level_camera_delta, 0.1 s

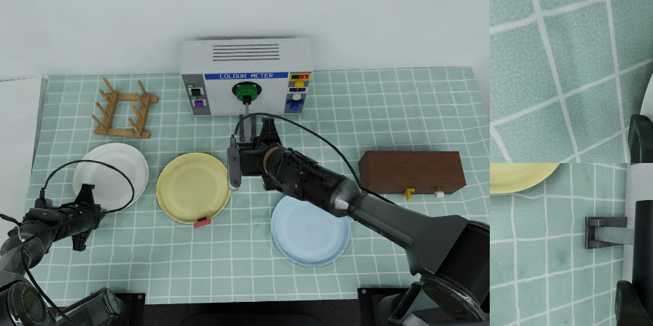R 13 703 327, -25 77 59, -1 -61 79, 18. L -361 819 216, 6 92 39, 17 -39 90, 2. Camera 858, -2 92 38, 100 2 0

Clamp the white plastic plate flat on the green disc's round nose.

R500523478496500501482 L491475508506512516498
